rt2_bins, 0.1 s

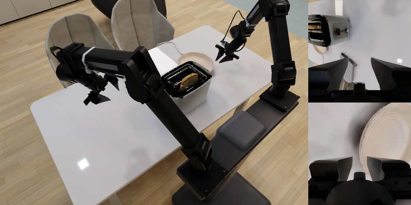R 393 -410 74, 35 32 -88, 65 60 47, 28. L 404 317 295, -5 -49 -87, 4 87 -50, 50. Camera -118 551 911, 48 -41 -77, -65 -76 -1

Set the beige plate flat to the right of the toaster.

0 127 127 131 128 128 128 169 128 128 128 128 128 128 103
